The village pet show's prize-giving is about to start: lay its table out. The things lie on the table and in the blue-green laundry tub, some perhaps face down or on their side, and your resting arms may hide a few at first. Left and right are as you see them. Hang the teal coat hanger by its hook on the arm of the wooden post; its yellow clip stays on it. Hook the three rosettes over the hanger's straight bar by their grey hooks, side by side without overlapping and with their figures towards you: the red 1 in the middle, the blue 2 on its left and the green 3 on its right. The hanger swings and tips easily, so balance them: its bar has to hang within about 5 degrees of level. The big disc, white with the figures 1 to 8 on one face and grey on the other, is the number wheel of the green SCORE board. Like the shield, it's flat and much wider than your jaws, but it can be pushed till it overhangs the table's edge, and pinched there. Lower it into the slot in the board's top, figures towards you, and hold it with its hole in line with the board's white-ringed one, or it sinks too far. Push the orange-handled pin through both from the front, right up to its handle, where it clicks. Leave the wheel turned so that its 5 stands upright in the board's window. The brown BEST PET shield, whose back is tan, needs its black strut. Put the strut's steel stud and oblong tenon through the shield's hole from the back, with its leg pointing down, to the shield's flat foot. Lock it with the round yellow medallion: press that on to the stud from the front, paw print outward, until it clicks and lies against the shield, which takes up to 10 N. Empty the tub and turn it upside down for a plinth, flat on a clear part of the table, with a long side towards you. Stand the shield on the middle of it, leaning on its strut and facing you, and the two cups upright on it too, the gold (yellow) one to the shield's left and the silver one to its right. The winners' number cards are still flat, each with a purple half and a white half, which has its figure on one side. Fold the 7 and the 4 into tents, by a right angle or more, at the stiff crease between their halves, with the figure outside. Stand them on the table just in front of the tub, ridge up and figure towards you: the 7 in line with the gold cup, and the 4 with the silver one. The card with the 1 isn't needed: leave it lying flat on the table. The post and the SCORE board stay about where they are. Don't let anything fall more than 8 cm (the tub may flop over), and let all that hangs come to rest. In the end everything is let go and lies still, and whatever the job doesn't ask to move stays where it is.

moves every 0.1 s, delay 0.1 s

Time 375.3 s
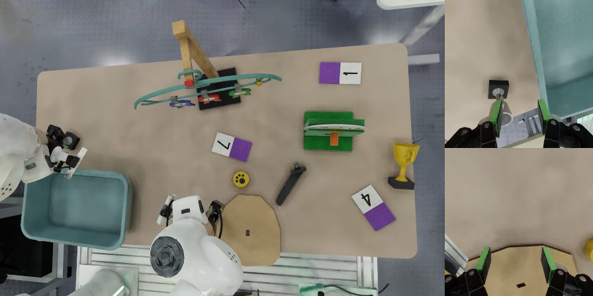C578 R453710211499600500549500587071e534588146 L343688257468594491474482405049e342587153

R501499510500516500500 L515502482500491512500
R501498510500511500500 L517502485500494511500
R501499509500511500500 L522503486500495511500
R501499509500516500500 L516503484500492513500
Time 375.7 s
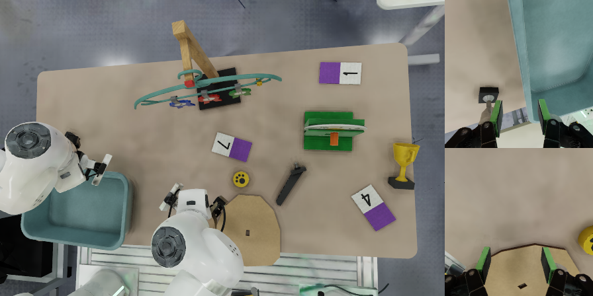C578 R453710215499600500564500577071e533588147 L351689251455588488485479403049e346587153

R501499509500512500500 L517501486500495510500
R501499510499512500500 L511500496500498504500
R501499510499517499500 L496499503
R502498514500519499500 L496500501
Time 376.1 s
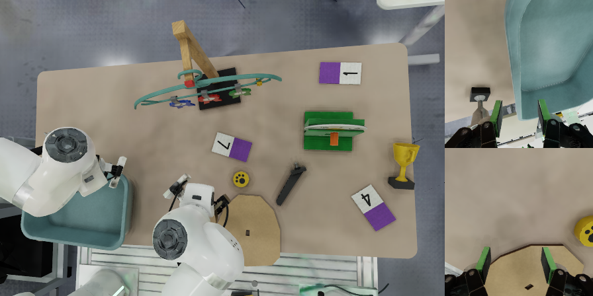C578 R454710219499600500579501561071e532589149 L356689247447583485494478403049e350588155

R502498514500519499500 L503501499
R502499513500519500500 L502502499
R502498514500520500500
R502498514500520500500
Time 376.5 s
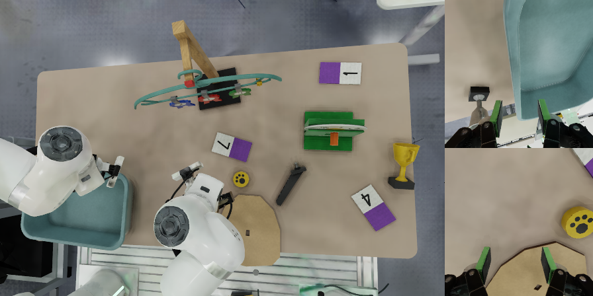C578 R454709223499600500592501540071e531589151 L355689247447583485494478403049e349587155

R501498513500519499500
R502499513499519499500
R502498514499519499500
R502498514500519500500
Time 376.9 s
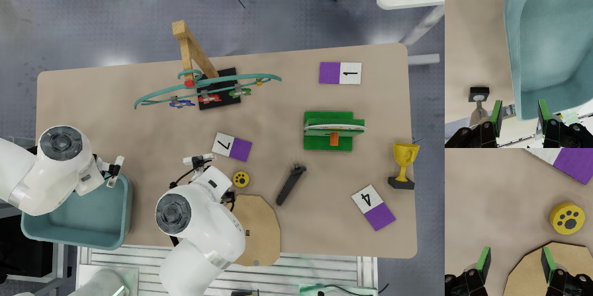C578 R455708230499600500600501508071e530590153 L355689247447584484494478403049e349587155

R501498513500520500500
R501499512500520500500
R501499514500519500500
R502498514499519499500
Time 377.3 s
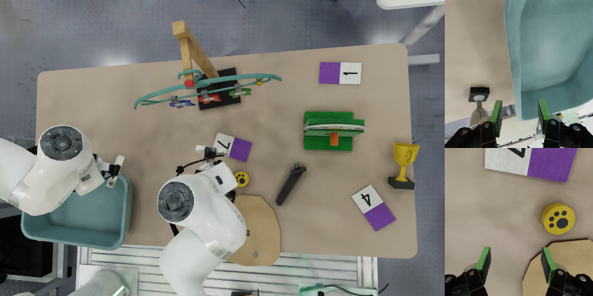C578 R456708235499600501598501479071e529591156 L355689247447584484494478403049e350587155

R502498514499519499500
R501498513499519500500
R501499513500520500500
R502498513500520500500
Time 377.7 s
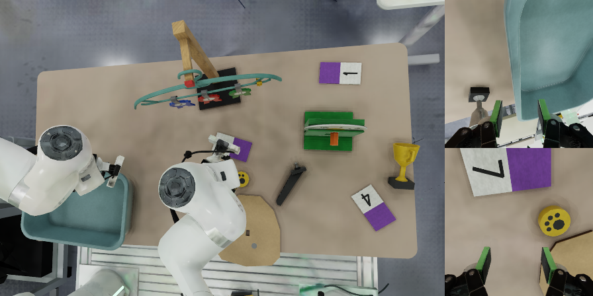C578 R456707241499600500587501451071e528592159 L355689247447584484494478403049e350587155

R501498514500519500500
R502498514500519499500
R502499513500520499500
R502498513500519499500
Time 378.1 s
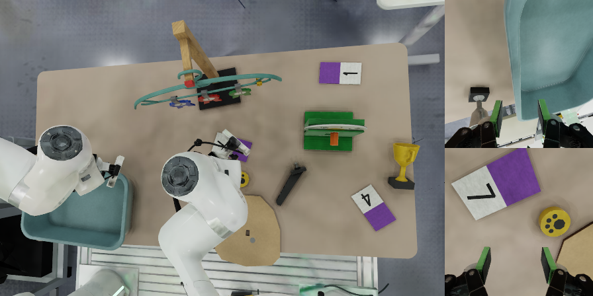C578 R457706246499600500569501428071e527593161 L355689247447584484494478403049e350587155

R502498514500519500500
R502498514499519500500
R501499513499519500500
R501499513500520499500
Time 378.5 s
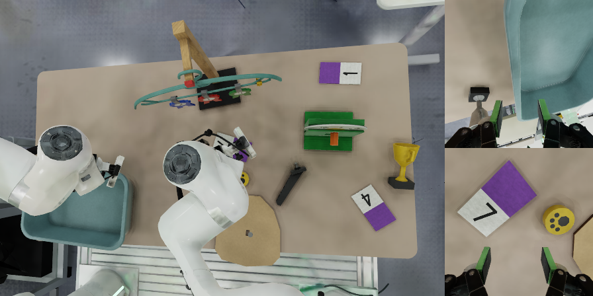C578 R458706252499600500546501411071e526594163 L355689247447584484494478403049e350587155

R501498513500520499500
R502497513500519499500
R502498514500519500500
R502498514500519500500
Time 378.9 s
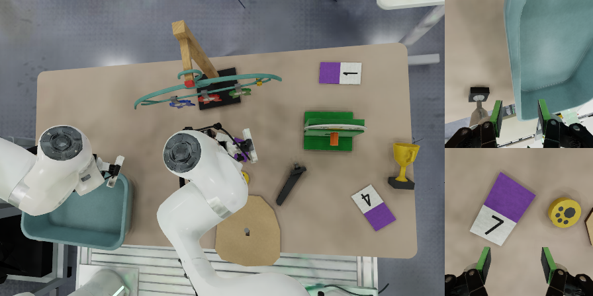C578 R458705257500600500522501402071e524596165 L355689247447584484494478403049e350587155

R502499513499519500500
R501499508499511499500
R500499507499510499500
R500498507500512500500
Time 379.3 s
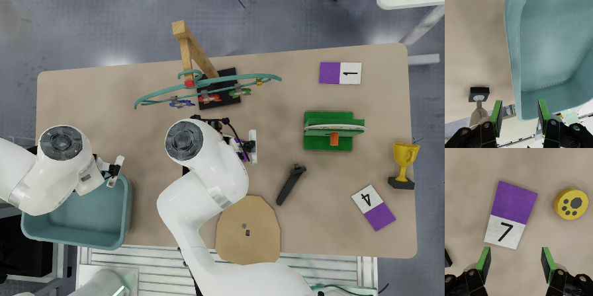C578 R459705262500600500496500400071e523597168 L355689247447584484494478403049e350587155

R501498509500512500500
R501500505500507500500
R500500504500506500500
R500499505500509500500
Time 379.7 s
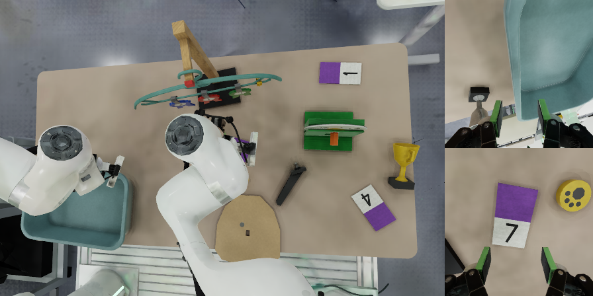C578 R459704264499600500482500402071e522598169 L355689247447584484494478403049e350587155

R501498508500511500500
R501499507499509499500
R500500503499505499500
hold
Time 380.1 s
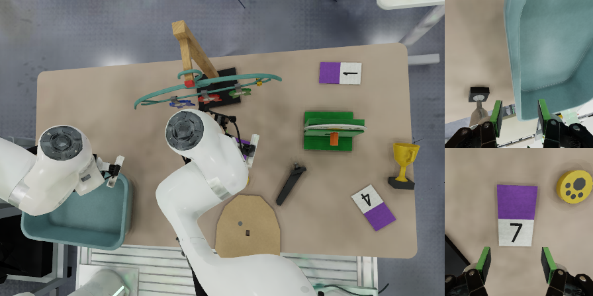C578 R460704267500600500470500404071e521599170 L355689247447584484494478403049e350587155

hold
hold
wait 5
R500511500 L495513497
R500520500 L492523495501501500500
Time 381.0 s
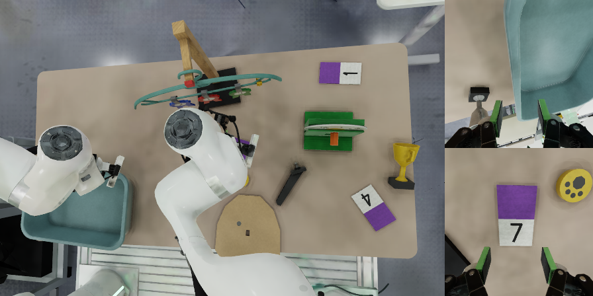C578 R460704267500600500469500405071e521599170 L355690247447583484494478403049e350588155

R499522501 L491526495
R499518502 L492518497
R499513501 L492511499
R500514500 L492511499
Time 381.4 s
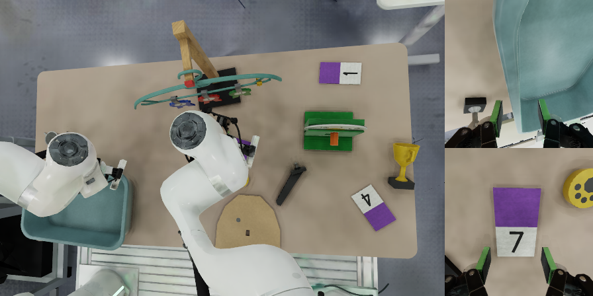C578 R459712267500600500469500405071e519601172 L352698245447584485493478403049e349588156

R500513501 L493511499
R499508501 L495507500
R499506501 L497503500
R499507500
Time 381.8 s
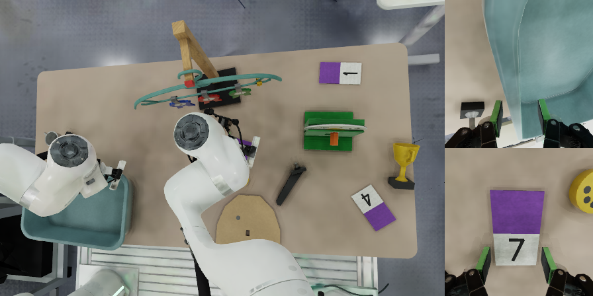C578 R460716267500600500469500405071e518602173 L350701245447584485493478403049e349588156

R500506500
R499505500
R499503501
R499503501
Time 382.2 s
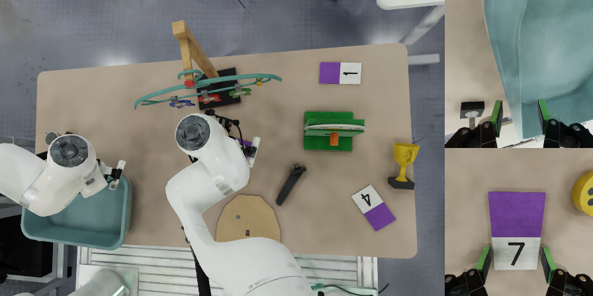C578 R460718267500600500469500405071e517603174 L350702245447584485493478403049e349588156

R499502501
R500502501
R500502501
R499503501
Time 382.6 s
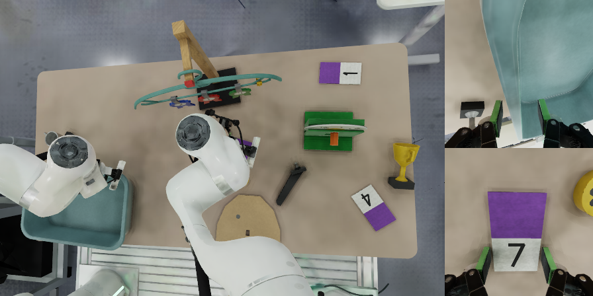C578 R459719267500600500469500405071e517603174 L350702245447584486493479403049e349588156

R499503500
R499503500
R499503500
R499503500
R499503500
R500503500
R500503500
R500503500
R500503500
R500503500
R500501500
R500499500
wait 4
R500499500500499500460 L500500500500500500460
R500499500500499500460 L500500500500500500460
R500500499500500500460 L500500500500500500460
R500501499500500500460 L500500500500500500462
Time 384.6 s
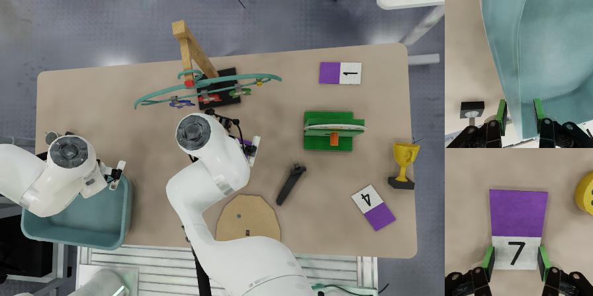C578 R459719267500600500470500405061e517603174 L350702245447584486493479403038e349588156

R500501499500500500460 L500500500500500500471
R500501499500500500460 L500500500500500500480
L500500500500500500489
hold
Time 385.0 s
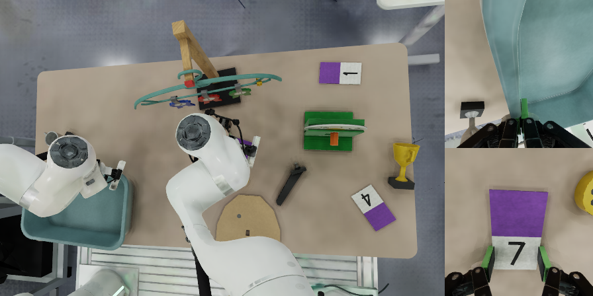C578 R459719267500600500469500405061e517603174 L350702245447584486493479403004e349588156

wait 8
R500491499
R500481499
R500472501
R501470502
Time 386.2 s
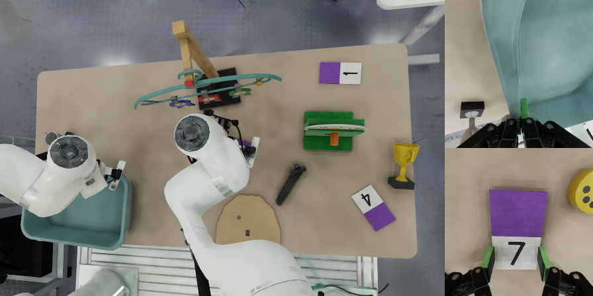C578 R459715266500600500470500405061e518602173 L350702245447584486493479403003e349588156

R502476497500493501490 L508487500504499500496
R503480491501487503490 L516475500508498499496
R503485491501489503490 L515474499507499499496
R503485492501490504490 L518482498506499500496
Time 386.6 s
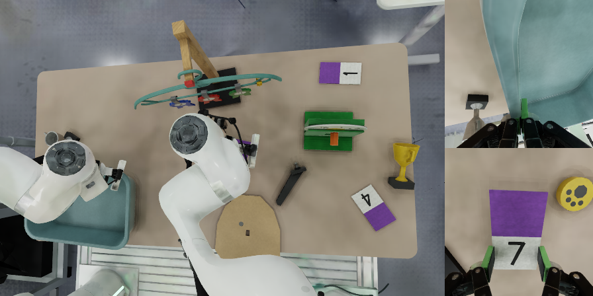C578 R460706264498600500481499402061e522598169 L354696245448585491494486401003e347587153

R501485493502487504490 L525490500507498501496
R502484492502488504490 L531489499507499500496
R503483490502489504490 L528485499507499500496
R501484490502487504490 L527485500508499499496
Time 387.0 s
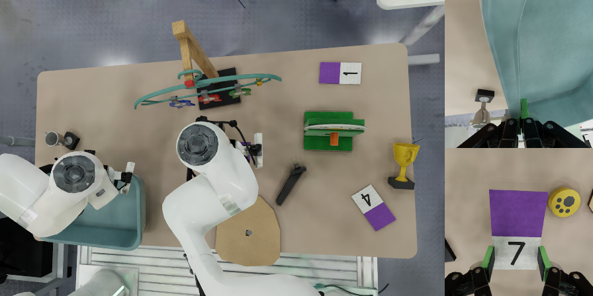C578 R461701260493600501498501400061e527594164 L364691245448586499496496400003e345586150

R501485492502489504490 L527487499508499500496
R503483491502489504490 L527485499510499500496
R502483491502486504490 L525481501512498500496
R502484492502488503490 L524481500512499500496
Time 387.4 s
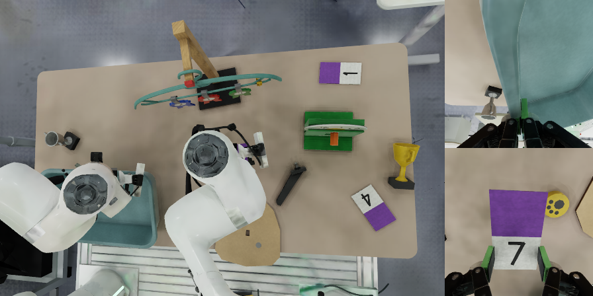C578 R461695255487599502516504401061e531591159 L375685245449585510498510401003e345586148

R502482490503487504490 L521481498513499501496
R502480488503484505490 L519480501517499500496
R504476485504483506490 L521477500519500499496
R504476485504482505490 L519478498519500500496
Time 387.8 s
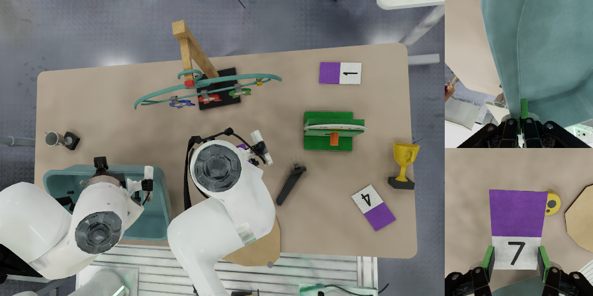C578 R462688251481598502537509408061e536589153 L385676246449581528499532405003e343585144

R502477485505482505490 L517483500518499500496
R502478486505483505490 L518485501519499500496
R503477486506483505490 L516486501519499500496
R504477485506482505490 L515487501519499500496
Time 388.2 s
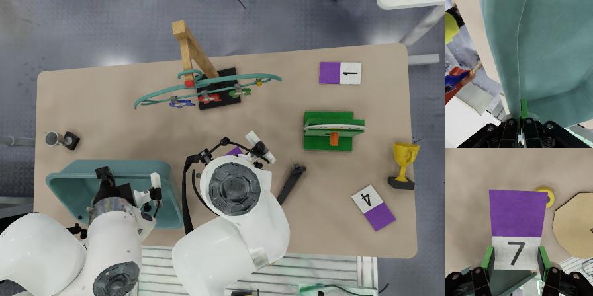C578 R463679244474597503559518422061e542587144 L393669246449571549500557418003e341585140

R503477485506482505490 L513490500519499500496
R503477485506483505490 L512492500519499501496
R503477485506483505490 L510495500519500501496
R503477485507483505490 L508497501519500500496
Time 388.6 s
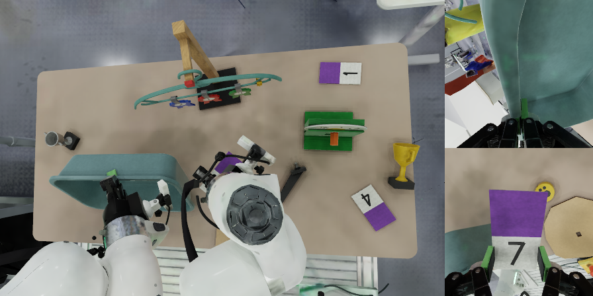C578 R464672239468595504574528439061e548586137 L398665246448557564501575434003e342585138

R503477485507483505490 L503496502519500500496
R503477485507483505490 L500494501519499501496
R503477485508483505490 L500492501519500501496
R504477486508483505490 L501492501519500500496
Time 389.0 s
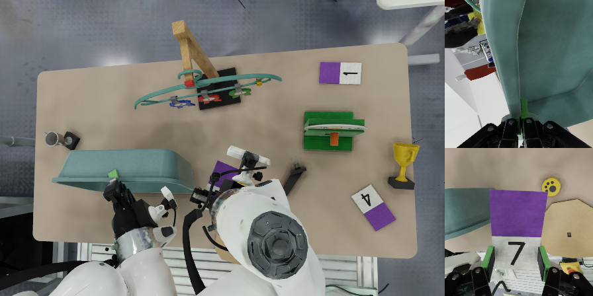C578 R465662231460592505586539467061e556587129 L400663246448534578501592460003e345585138

R503478484508484505490 L500495501519500500496
R503477485509484505490 L500498501519499500496
R503476485510484505490 L501503501519500501496
R503477484509484505490 L500504501519500501496
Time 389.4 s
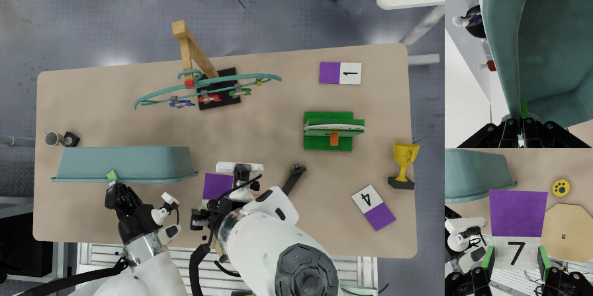C578 R466655226454589506588547490061e562588123 L400661246448515584501599483003e349585139

R503478485509484504490 L500506501519500500496
R503480488508486504490 L500507501517499500496
R502485492506491503490 L501505501512499501496
R502493497502497502490 L501506501512499500496
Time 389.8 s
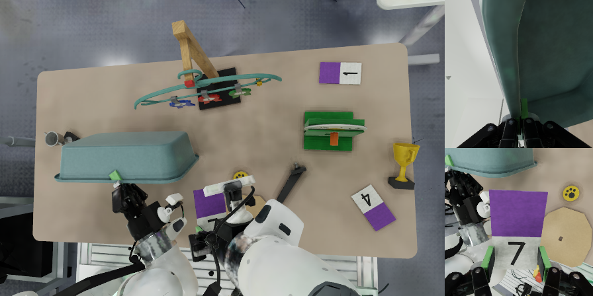C578 R467646219447585506584551518061e570591118 L399664246448490585500599511003e361588146

R501497500 L501506501514500500496
R500498502 L501509500512500501496
R500496502 L502509500509500501496
R500497502 L502503500507499499496
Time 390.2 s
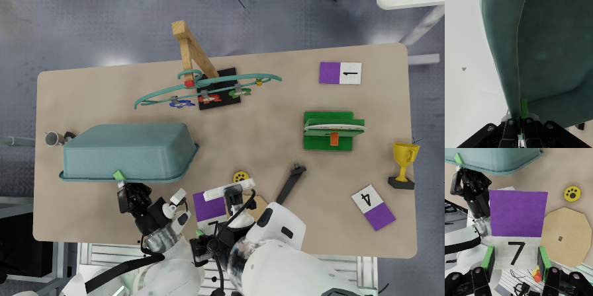C578 R467646218446584506583552520061e572592117 L399668247448476582500596527003e371592152

R500497502 L501502500508499500496
R500498501 L501507500508499501496
L501507499508500501496
L501504500506500500496
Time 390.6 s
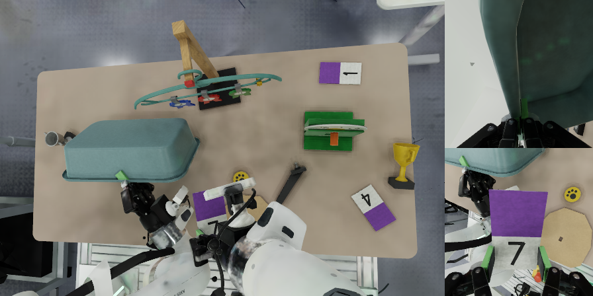C578 R467645219446584506583552520061e572592117 L400670247448468579500593537003e377595156

hold
L500498500
L500498500
L500498500
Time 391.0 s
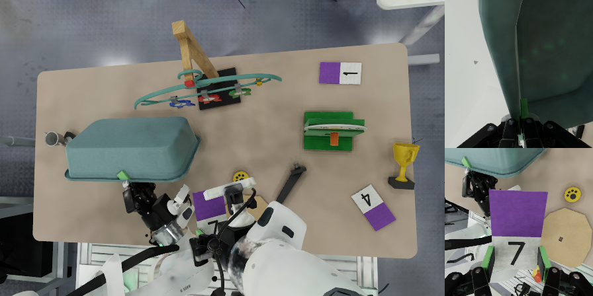C578 R467645219446584506583552520061e572592118 L400671247448465578500591541003e380597158

hold
hold
hold
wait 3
L492505492492502501540
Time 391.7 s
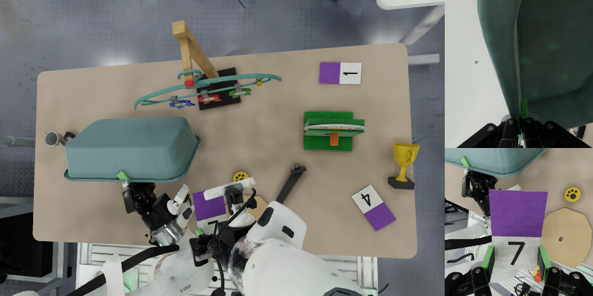C578 R467645219446584506583552520061e572592118 L400671247448465578500591541003e378596157

L484510484483504502540
L486511481478506501540
L494505486480506500540
L502505495481505500540
